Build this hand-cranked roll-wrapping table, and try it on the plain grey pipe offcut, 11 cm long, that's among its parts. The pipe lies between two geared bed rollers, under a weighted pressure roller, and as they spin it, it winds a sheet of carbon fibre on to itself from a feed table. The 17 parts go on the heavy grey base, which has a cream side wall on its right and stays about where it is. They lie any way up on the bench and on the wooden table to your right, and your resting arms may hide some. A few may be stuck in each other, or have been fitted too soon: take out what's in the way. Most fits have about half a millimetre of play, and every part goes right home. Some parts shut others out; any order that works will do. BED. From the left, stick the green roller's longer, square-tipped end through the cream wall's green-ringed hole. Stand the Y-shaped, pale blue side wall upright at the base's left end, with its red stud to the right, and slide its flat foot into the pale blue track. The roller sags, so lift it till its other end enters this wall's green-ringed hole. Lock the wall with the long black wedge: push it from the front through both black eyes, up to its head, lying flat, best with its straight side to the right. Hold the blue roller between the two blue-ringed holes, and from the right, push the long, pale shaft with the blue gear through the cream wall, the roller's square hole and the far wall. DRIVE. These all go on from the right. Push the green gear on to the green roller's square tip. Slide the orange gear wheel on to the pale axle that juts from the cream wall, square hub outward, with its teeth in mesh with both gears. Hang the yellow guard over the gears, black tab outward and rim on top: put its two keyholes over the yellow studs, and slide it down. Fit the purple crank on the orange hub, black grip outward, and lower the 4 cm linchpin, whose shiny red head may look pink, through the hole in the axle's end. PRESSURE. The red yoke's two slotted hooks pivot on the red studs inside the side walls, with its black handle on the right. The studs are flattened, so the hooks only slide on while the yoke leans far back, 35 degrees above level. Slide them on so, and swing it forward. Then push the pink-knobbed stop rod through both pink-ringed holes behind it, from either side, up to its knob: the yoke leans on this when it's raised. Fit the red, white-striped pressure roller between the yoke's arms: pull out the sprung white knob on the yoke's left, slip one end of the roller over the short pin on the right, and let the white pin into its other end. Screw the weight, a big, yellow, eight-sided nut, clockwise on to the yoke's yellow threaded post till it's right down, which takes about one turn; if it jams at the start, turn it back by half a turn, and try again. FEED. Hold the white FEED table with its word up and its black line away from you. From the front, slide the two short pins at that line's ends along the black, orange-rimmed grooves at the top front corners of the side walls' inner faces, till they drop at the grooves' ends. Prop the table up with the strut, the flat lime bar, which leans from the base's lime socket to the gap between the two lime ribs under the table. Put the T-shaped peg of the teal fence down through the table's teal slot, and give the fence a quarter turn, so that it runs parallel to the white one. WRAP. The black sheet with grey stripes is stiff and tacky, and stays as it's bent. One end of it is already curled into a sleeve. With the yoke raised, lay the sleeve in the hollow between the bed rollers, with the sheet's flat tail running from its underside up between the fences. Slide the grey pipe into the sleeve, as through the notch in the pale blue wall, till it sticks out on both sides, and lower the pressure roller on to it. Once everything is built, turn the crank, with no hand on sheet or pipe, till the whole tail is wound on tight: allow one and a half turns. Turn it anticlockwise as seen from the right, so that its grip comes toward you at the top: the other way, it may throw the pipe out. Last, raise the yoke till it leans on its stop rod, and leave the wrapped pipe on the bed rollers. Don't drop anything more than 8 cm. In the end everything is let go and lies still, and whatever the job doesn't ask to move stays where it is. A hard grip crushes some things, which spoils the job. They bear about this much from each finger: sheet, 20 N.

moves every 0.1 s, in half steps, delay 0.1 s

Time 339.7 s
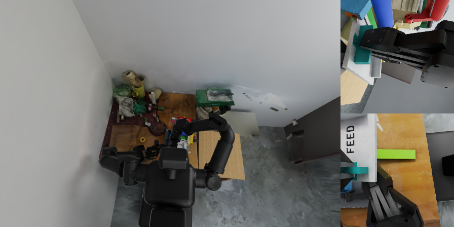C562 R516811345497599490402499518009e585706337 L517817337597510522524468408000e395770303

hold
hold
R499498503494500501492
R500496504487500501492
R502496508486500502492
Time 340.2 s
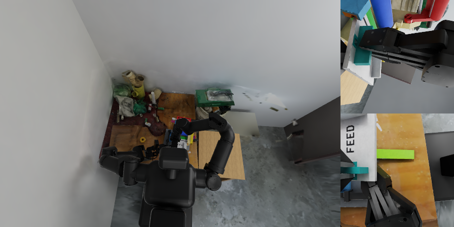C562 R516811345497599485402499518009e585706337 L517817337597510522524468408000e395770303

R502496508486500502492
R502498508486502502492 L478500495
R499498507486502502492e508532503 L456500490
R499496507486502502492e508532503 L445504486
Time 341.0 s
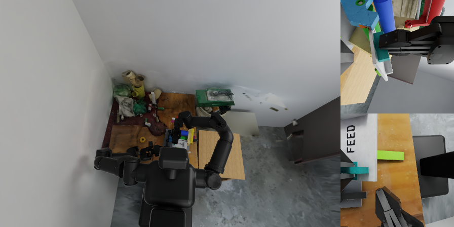C562 R516809347493595468402499517009e587714338 L504817334596514523526477406000e388763299

L503514497526498523500
L511512499528498522540
L509510500530500521540
L509510500531498523534
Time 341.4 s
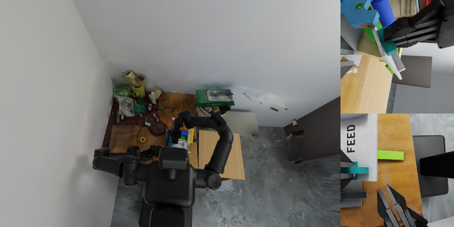C562 R516809347493595468402499517009e587714338 L505820334593524528529502404029e387760299

Re508510498 L509510500529498524515
Re508512498 L511508499528500522505
L511510499530500521500e501508493
L512510497530500521500e505512491
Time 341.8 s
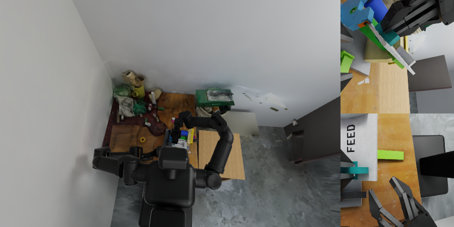C562 R516809347493594468402499518009e587715338 L507822335587533536526529408043e387761300

L514510496529500520500
L514508496529504520500
L513512494529506520500
L514510496531506519500
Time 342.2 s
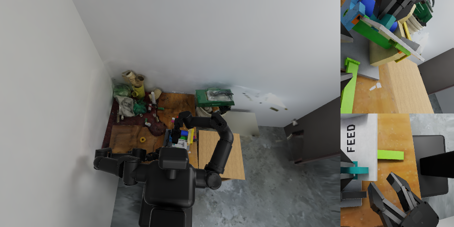C562 R516809347493595468402499518009e587715338 L509825335583537542519553417043e389763299

L515512493531508519500
L513510494527510516500
L511512495521508512500
L509510496517508512500
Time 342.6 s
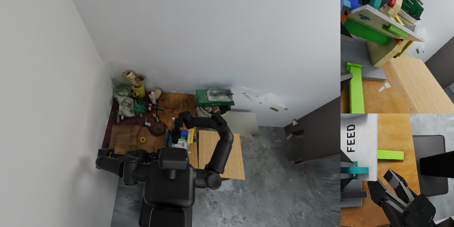C562 R516809347493595468402499518009e588716338 L512826335581538545507570429043e391766301

L508512494517508512500
Re508510498 L507508497518508511500
Re508510498 L508512494518510511500
L505510496512506508500
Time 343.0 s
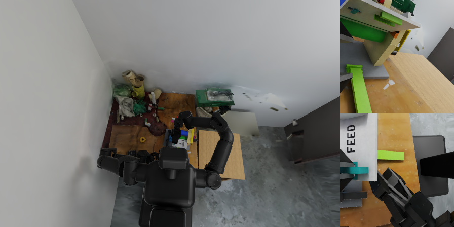C562 R516809347493595468402499518009e588717338 L513828334581538546497580440043e393767302

L501508497
L499506498
L499504498
L499504498
L499504498
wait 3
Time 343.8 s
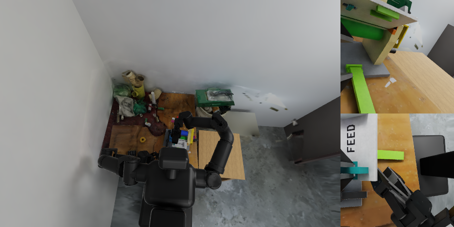C562 R516809347493595468402499518009e588717338 L513829334580538546495581441043e394768303

L504506500512506508500
L511510499525512515500
L512512497527514516500
L512514497529514515500
L510516498530514517500
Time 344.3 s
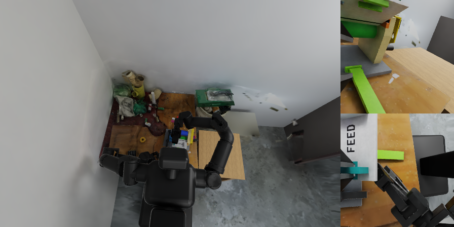C562 R516809347493595468402499518009e588717338 L516831334580538546481590460043e396770304

L512514497528514518500
L512514497527514520500
L512514497527514520500
L512514497524512524500
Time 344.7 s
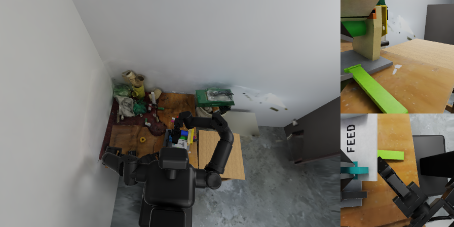C562 R516809347493595468402499518009e588717338 L518833333579540546464592483043e400773307

L510514498523510527500
L512510497522510527500
L510512498521508530500
L511510499517506532500e525516511
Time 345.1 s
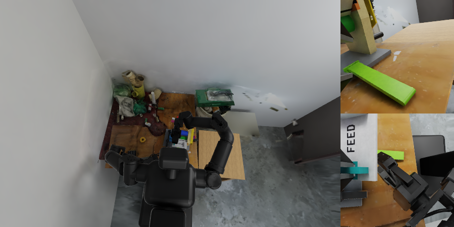C562 R516809347493595468402499518009e588717338 L520836333573549548444583501043e404775311

L511512499515504533500e527516510
L512508501514502531500
L511508499513502532500
L510508498512502534500
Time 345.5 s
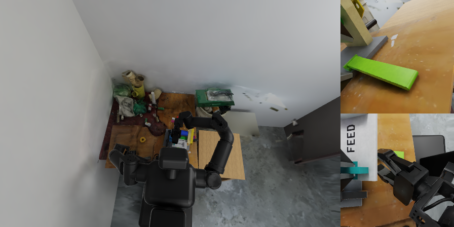C562 R516809347493595468402499518009e588717338 L521839333559561553425565509043e411778314

L511508499512502534500
L513506499513502533500
Re506510499 L511506499513502533500
Re506510499 L513508499512502534500
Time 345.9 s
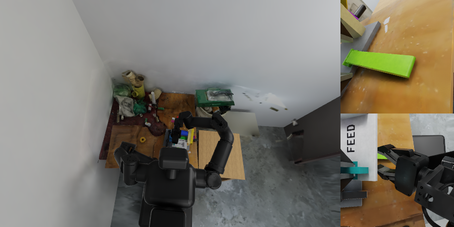C562 R516809347494595468402499517009e588717338 L522841333542569558410542514043e420781319

L509504500507502519500
L507498501
hold
hold
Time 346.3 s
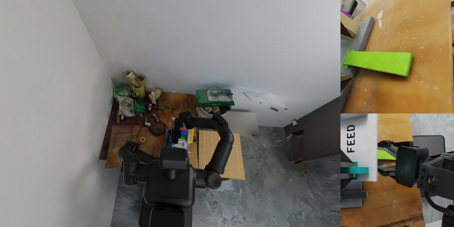C562 R516809347493595468402499518009e589718338 L524841333537571560407534516043e426782321

hold
L502504504504500509500
L503508507507500521500
L510506507508500523500
L510504508508500523500
L510504511508500523500
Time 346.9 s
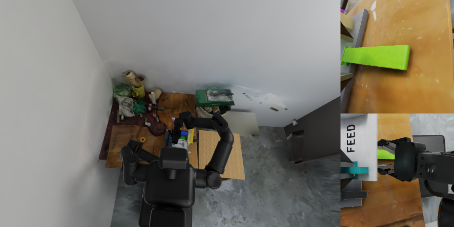C562 R516809347493595468402499518009e589718338 L524843334525573564403517517043e432782323

L510504513508500523500
L510508511508498523500
L510510511507498521500e536514492
L509514509505500511500e517514485
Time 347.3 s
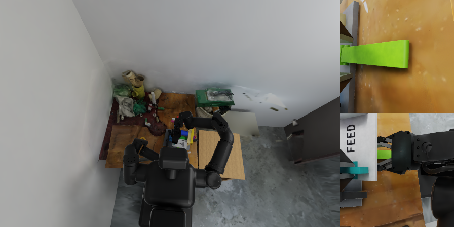C562 R516809347493595468402499518009e589718338 L525845336512572569402499518043e439783324

L505514506
L502512504
L503506503
L505506502
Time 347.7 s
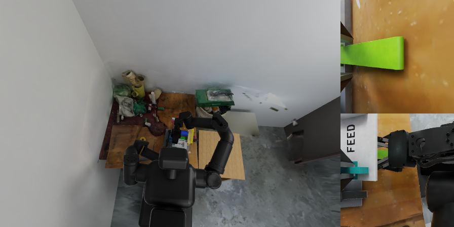C562 R516809347493595468402499518009e589718338 L525848337511571569402498518043e441785322

L505508502e499512483
L503508503e495514480
L499510503
L499506503501498502466
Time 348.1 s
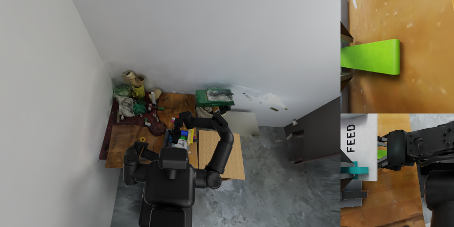C562 R516809347493595468402499518009e589718338 L526849338511571569402499518043e441786321

L499502503501498502466
L502500499500500500477
L500500500498500501484
L500500500498500501484
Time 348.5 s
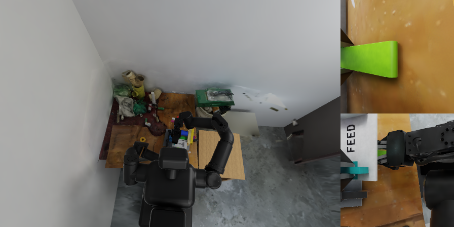C562 R516809347493595468402499518009e589718338 L526849338511571569402498518026e441787320

L500500500500500500484
hold
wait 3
L499486498
L498470496499500498490
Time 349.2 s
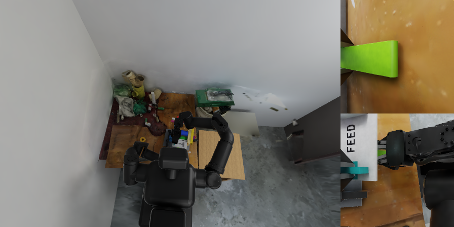C562 R516809347493595468402499518009e589718338 L526848337511571569402498517026e439786320

L498468496497498484490
L497476499495496471490
L493486499493496466490e441504472
L493490499492496464490e440504466
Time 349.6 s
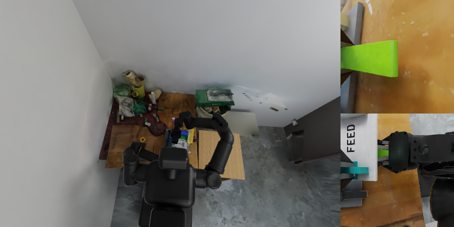C562 R516809347493595468402499518009e589718338 L526844337522571567403515516026e433786319

L489492501491494462490
L491492500491494462490
L491492500492494464490
L491492500492496464490
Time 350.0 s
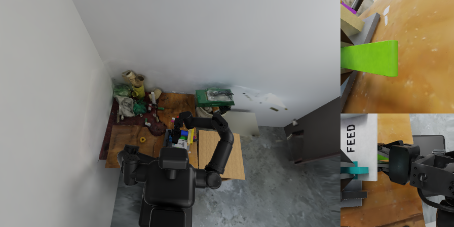C562 R516809347493595468402499518009e589718338 L525842338539566564410543511026e422786312

L491494500492496464490
L489494501492494464490
L491492500490494465490
L491492500490494465490
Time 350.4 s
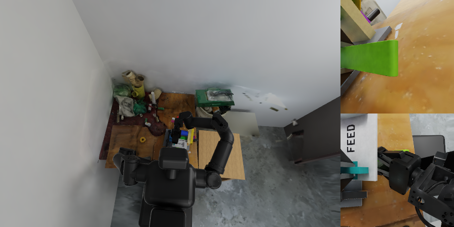C562 R516809347493595468402499518009e589718338 L523841338554557562425566505026e415785307

L490492502490494465490
L489494501488492466490
L490490502487488467490
L490490502483488468490
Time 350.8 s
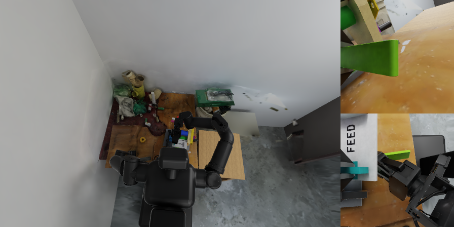C562 R516809347493595468402499518009e589718338 L522839338564546561445583495026e410784302

L490490502480486472490
L488490503479484474490e486500469
L492488502477484475490e486500469
L490490502474482477490
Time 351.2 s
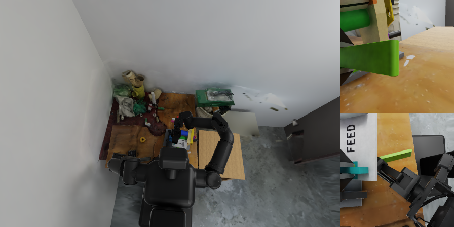C562 R516809347493595468402499518009e589718338 L520838338566543561463590476026e407784297

L491488504476482476490
L491490504476482476490
L491494504476484476490
L491492504476484476490
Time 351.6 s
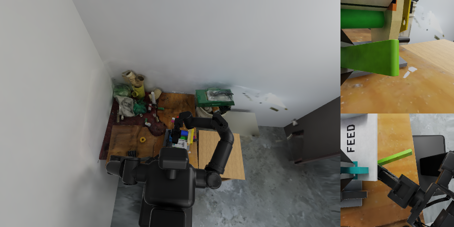C562 R516809347493595468402499518009e589718338 L518837338566544561483588456026e405784292

L489494505476482476490
L491494504476482476490
L495496503487490486490
L499494503
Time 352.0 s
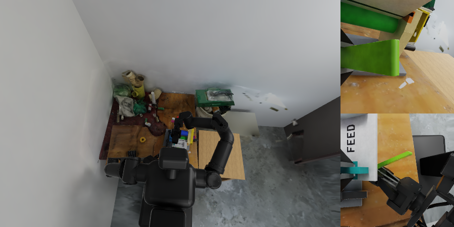C562 R516809347493595468402499518009e589718338 L516837339566544562501581442026e403783289

hold
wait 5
L496500502490494489490
L492500502479488479490
L487502506476484478490
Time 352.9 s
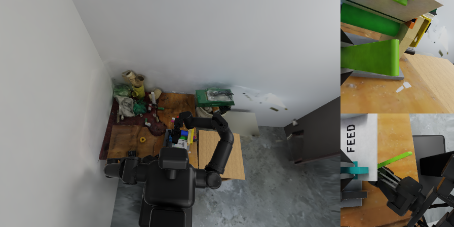C562 R516809347493595468402499518009e589718338 L516836339567543561510576436026e402782287

L487500506477484475490
L488500503477484475490
L485504505476484478490
L488502503477484475490
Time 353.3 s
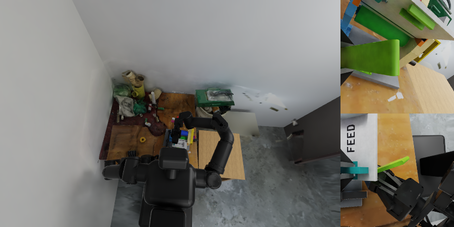C562 R516809347493595468402499518009e589718338 L514836339568541561531560426026e400781284

L486504504479484474490
L486506502479484474490
L485506505479484474490
L486506504479486474490
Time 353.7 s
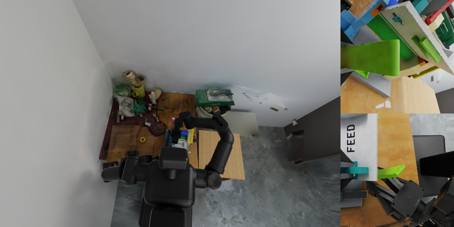C562 R516809347493595468402499518009e589718338 L512835340568537563550539423026e399781280

L486506502479486474490
L487506501479484474490
L487506501479484474490e508506470
L496504502482480475490e517514466
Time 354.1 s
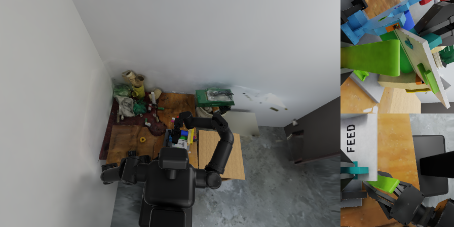C562 R516809347493595468402499518009e589718338 L510835340568533565564516425026e400782276

L502506504483476477490
L519504502486472484490
L528504503492468493490
L539500499494468496490
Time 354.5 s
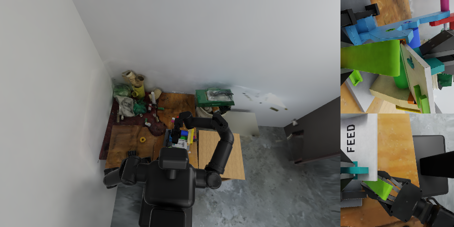C562 R516809347493595468402499518009e589718338 L512836342557531576580502440026e408787270

L543502498496468500490
L544500499498468501490
L542502500497470499490
L528504498499484498490
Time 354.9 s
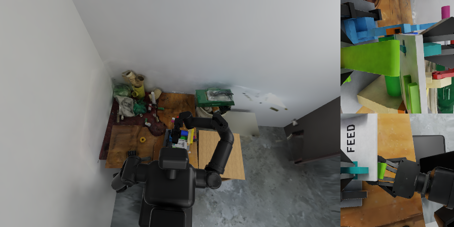C562 R516809347493595468402499518009e589718338 L519836343537533587592501461026e421793264

L523504498500486500490
L521506501501482502490e554512479
L529502500499486498490
L513506499498492501490
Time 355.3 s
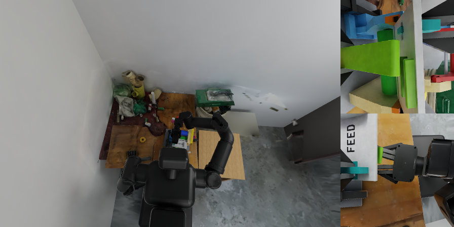C562 R516809347493595468402499518009e589718338 L524836343527532591596501471026e431796261

L510502502500492500490
L510502502500492500490
L513502500502492499490
L512502501502492499490
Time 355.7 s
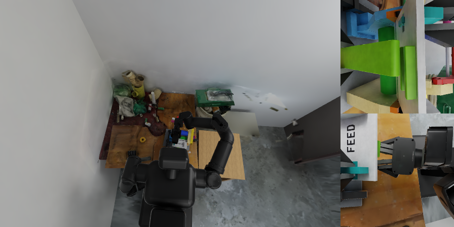C562 R516809347493595468402499518009e589718338 L525836344522532592597501477026e437797260

L515502500500492500490e519508518
L513500500500492500490e517508523
L513498500
L508500498
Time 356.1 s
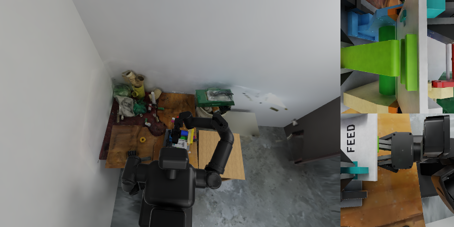C562 R516809347493595468402499518009e589718338 L527836344517532593598501482026e440798262

L504502498
L504500500
hold
hold
hold
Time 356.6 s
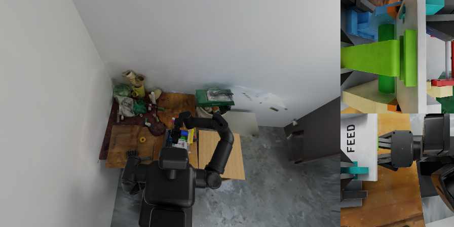C562 R516809347493595468402499518009e589718338 L527836344517532593598501482026e441799262

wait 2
L502504504502500499490
L504508505504500498490
L504506505
L503506505502502499490e497504521
L503506505e494504525
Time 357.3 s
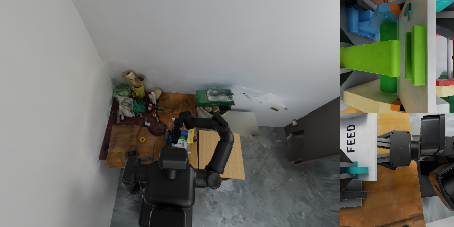C562 R516809347493595468402499518009e589718338 L528838345517530594598500482026e441799263

L500510504
L500510500
L500510500
L500508500
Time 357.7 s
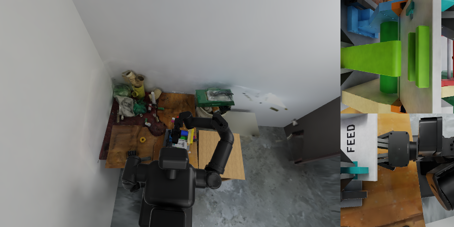C562 R516809347493595468402499518009e589718338 L528839345518529594598500481026e441799266

hold
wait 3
R500502496508500498492 L499502498502500499490
R499504494514502498492
R499504494516500497492
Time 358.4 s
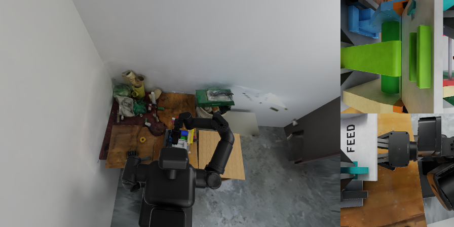C562 R516810347494596473402499518009e590717337 L528839346518529594598500482026e441799266

R499506494518500496492
R500504496514500496492 Le495502518
R500504496512500497492 Le495502522
R500504496510500498492
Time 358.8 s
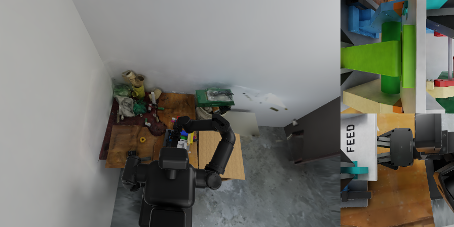C562 R516811346496599483402499519009e590714337 L528839346518528594598500482026e441799267

R501502497510498498492
R501504497510498498492
R498504496511500499492
R499502498506500499492
